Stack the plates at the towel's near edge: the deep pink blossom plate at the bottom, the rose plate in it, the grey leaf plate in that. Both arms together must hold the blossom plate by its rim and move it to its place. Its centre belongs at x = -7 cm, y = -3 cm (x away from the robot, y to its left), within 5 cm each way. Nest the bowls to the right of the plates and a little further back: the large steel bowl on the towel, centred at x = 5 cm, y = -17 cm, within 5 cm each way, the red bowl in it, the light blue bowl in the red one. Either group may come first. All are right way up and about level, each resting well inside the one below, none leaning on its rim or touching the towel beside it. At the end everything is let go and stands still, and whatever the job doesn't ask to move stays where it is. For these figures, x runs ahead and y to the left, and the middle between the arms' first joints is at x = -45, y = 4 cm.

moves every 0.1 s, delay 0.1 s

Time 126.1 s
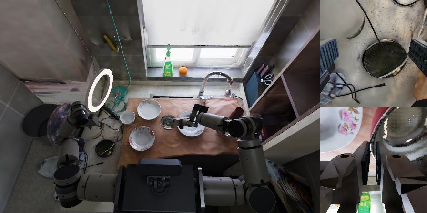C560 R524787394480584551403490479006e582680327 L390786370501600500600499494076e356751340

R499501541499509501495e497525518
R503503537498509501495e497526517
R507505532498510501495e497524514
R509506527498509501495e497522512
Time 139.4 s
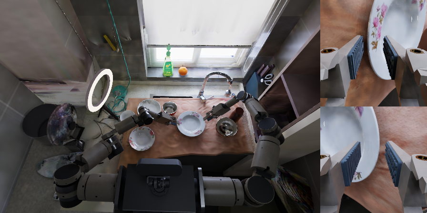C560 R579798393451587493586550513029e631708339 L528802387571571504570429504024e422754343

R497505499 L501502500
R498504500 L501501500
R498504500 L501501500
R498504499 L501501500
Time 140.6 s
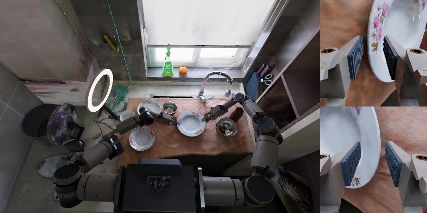C560 R576802392451587493586550513029e631710340 L529803387571571504570429504024e423753343

R499502500
R499502500 L501501500
R498502500
R498502499
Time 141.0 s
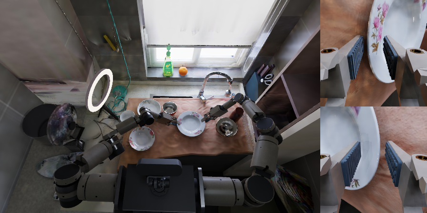C560 R576802392451587493586550513029e630710340 L529804387571571504570429504024e424753343

R499502499 L501501501
hold
hold
hold
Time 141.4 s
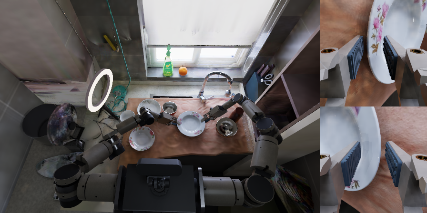C560 R576803392451587493586550513029e630710340 L529804388571571504570429504024e424753343

hold
R500500500500500500471 L500500500500500500476
R500500500500500500471 L500500500500500500476
R500500500500500500481 L500500500500500500486
R499500500500500500491 L500500500500500500490
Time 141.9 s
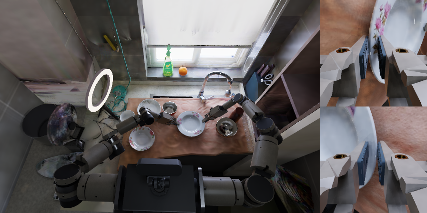C560 R576803392451587493586550513010e630710340 L529804388571571504571429504010e424753343

R499500500500500500491 L500499500500500500490
R499499500500500500491 L501499499500500500490
R499493500 L501494499
R499488500 L500488500
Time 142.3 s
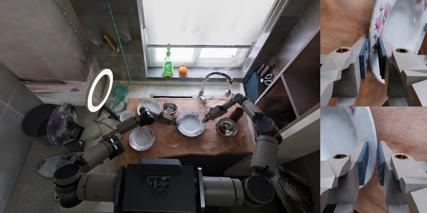C560 R576802392451587493586549513010e630710340 L529803387570571504571430505010e424753343

R499486500 L500485500
R499485500 L501485500
R499491500 L501492500
R499497500 L501498500
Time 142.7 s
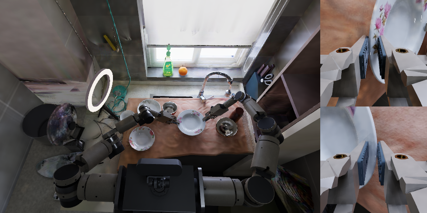C560 R576797392451587493586549513010e631707339 L529798388570571504571430505010e424751344

hold
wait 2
R495500495500502501491 L496499498500502500490
R491500491500504501491 L492500497500504500490
R490499489499504500491 L491500497501504499490
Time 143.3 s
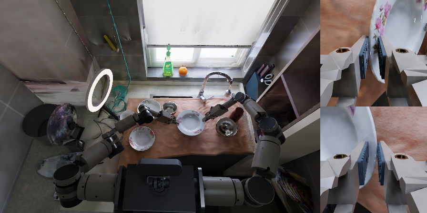C560 R574798391451587494586550510010e632705338 L527798387570571502571430503010e422751344

R490499489499504500491 L491500496500504499490
R492499491 L493500497500503500490
R492499491500503500491 L494499497500503500490
R491499490500504500491 L492500496500504500490
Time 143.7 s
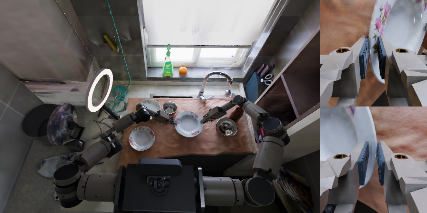C560 R571798387451587497587549505010e634702336 L523799386570571498571430499010e419752345

R490499489500504500491 L492500497500504499490
R490499489500504500491 L492500497500504499490e491496504
R492499491 L493500497500504500490e492495504
R491499491500503500491 L493499497501504500490
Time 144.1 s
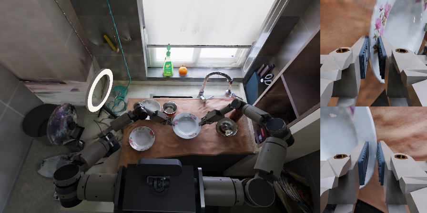C560 R567798383451587499587549501010e636698333 L519799384570571494571429495010e416751346

R490499490500504500491 L493499496500504500490
R490499489499504501491 L492500496500504500490
R490499490500504501491 L492500496500504499490
R491499491500503500491 L494500497500503499490
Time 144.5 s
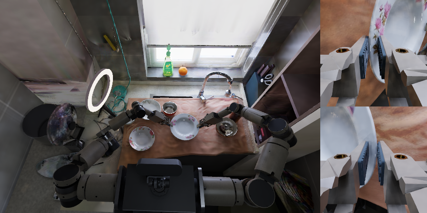C560 R563798378451587502587549495009e636696332 L516799383570571490570429491010e414751347

R491499491500503500491 L494500497500503500490
R490500490500503500491 L493500496500504500490
R490499490500504500491 L492499496500504499490
R489499490500504500491 L492499496500504499490
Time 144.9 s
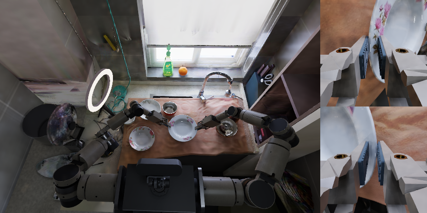C560 R559798375451587505587549490009e635693331 L512799382570570486569429487010e413751347

R491499491 L494500497500504500490
R491499491500503500491 L494500497500504500490
R490499490500504500491 L493500496500504499490
R490499489500504500491 L493500496500504499490
